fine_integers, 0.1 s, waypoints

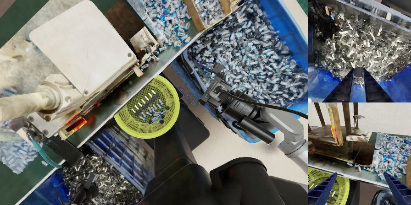R 240 -324 160, 92 25 -29, 27 -96 2, 103. L 119 441 -96, -4 13 -99, -93 -37 -1, 22. Camera 324 -236 756, -13 12 -99, -68 -73 0
23956,-32399,16044,-23838,-3446,-17806,10340,11867,44076,-9567,-25253,17130,1697,2167

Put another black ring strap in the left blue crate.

23956,-32399,16044,-23838,-3446,-17806,10340,11451,44918,-13391,-26248,16389,2030,0
